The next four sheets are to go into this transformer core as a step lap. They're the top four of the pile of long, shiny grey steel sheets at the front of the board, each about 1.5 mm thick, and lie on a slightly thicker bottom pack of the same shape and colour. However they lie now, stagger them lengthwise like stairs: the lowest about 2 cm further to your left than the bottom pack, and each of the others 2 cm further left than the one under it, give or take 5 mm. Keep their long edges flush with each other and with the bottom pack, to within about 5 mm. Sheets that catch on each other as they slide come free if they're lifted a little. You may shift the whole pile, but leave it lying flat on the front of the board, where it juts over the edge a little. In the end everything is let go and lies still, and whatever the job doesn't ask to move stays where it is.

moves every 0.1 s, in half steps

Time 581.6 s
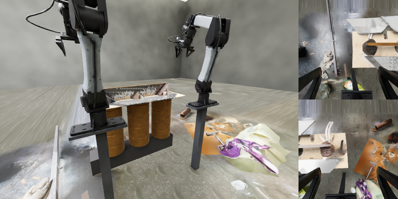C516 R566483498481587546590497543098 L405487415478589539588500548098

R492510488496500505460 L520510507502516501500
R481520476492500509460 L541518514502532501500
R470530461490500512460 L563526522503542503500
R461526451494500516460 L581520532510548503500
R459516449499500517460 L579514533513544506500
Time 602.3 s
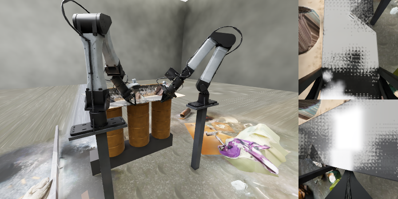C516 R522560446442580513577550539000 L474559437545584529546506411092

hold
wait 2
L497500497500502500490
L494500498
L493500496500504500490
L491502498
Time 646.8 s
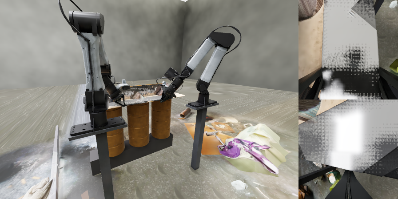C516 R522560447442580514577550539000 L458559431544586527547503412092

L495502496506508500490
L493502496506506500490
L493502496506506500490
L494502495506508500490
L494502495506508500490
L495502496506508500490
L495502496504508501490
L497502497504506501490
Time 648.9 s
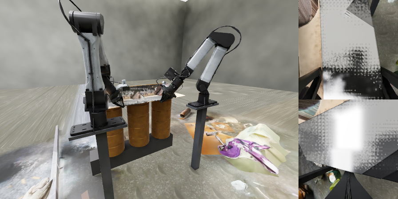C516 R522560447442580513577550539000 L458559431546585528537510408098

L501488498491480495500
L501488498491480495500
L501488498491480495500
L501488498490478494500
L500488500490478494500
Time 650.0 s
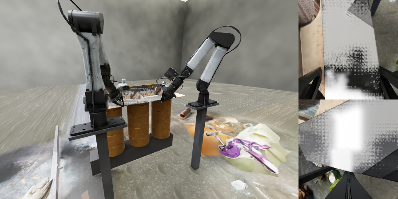C516 R522560447442580513578550539000 L458558431544585529539511409098

L503498500491486492500
L503500500492488494500
L503500500494492495500
L503500500495496496500
hold
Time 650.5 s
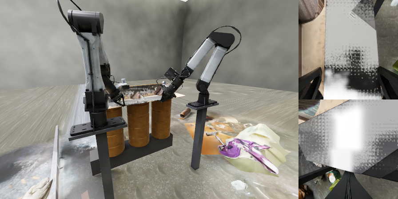C516 R522560447442580513578550539000 L458557431544585529545507411098

hold
hold
hold
R497498503 L501498498
R498498506 L503494497503500500500
R496498505 L502484494508500499500
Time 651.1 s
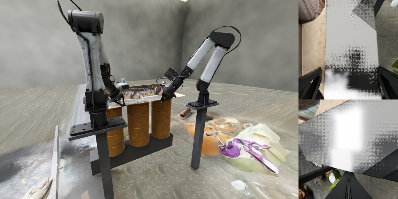C516 R522560447442580513578550539000 L458557431544585529545507411098

R496498505 L505472491513502500500
R497498503 L504456485514502502500
R497498503 L504446480512502502500
R504496493 L502444473
R507496482 L500444466
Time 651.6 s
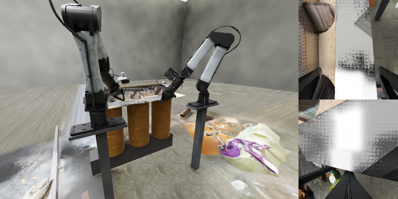C516 R522560447442580514578550539000 L458546431542582537545517412098

R515480476505498488520 L497444469494502498500
R525464474511500478520 L497446469494502498500
R540448484514500462540 L497458469494502498500
R558444500517504449540 L496466471493502499500
R578454516519506440540 L498476472493504499500
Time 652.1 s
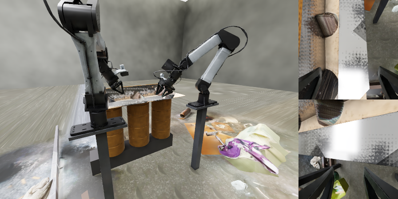C516 R519546446446582521580541544059 L458536429543582537545516412098

R587468521518506439540 L498484477496504499500
R590480521515504442533 L497490479
R580498511510500451517 L499494483
R572504511508498454500 L498494487
R565506513508496457500 L498496490
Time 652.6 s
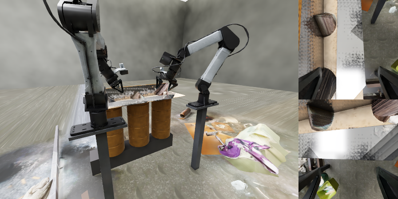C516 R525538449464589529587522543098 L458535428544583535545513412098

R556500514507496461500 L498496490
R551496514507496467500 L498496490
R549500510506496468500 L498496490
R548502509505496470500 L498498493
R546502508503498471500 L500500494
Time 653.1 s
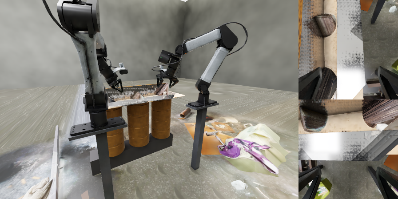C516 R527535453472590533589512544098 L457534427544583535544514411098

R543500508505498473500 L500502494
R541502504504498474500
R540506502502498476500
R538510498500498479500
R537510497500498482500
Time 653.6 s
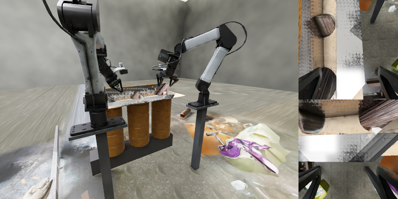C516 R528534454475590535589508544098 L457534427544583535544514411098

R535510496500496482500
R535510496500498482500
R529510496500498484500
R522508495499498489500
R514504496498498493500
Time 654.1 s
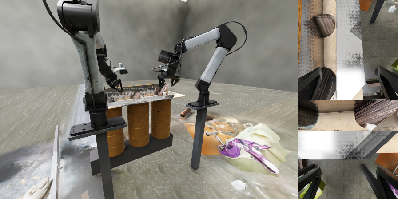C516 R531535454481592535589502545098 L457534427544583535544514411098

R508504496
R504502498
hold
hold
hold
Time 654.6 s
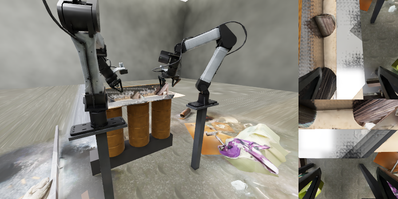C516 R532535454482592534589500546098 L457534427544583535544514411098

hold
hold
hold
hold
hold
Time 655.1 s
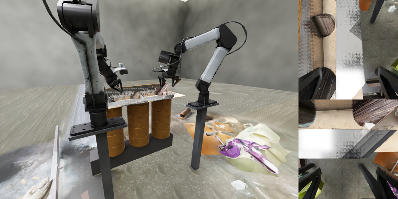C516 R532535454482592534589500545098 L457534426544583535544514411098

hold
hold
hold
hold
hold
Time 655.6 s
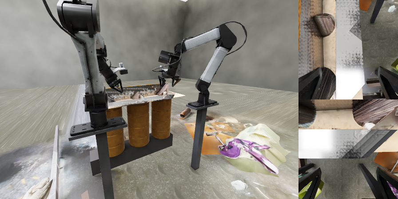C516 R532535454482592534589500545098 L457534426544583535544514411098

done
